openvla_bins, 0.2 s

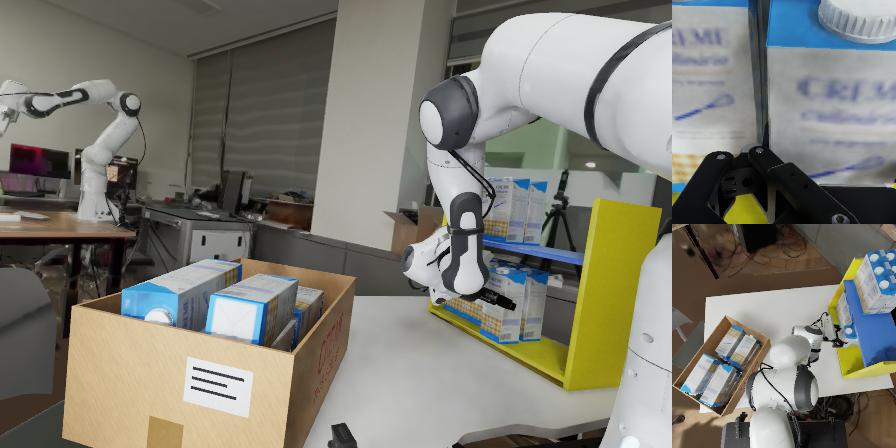R 470 222 1003, 85 39 34, 34 9 -94, 73. Camera 359, 12 -99 -7

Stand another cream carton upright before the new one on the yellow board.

128 128 128 128 128 129 255
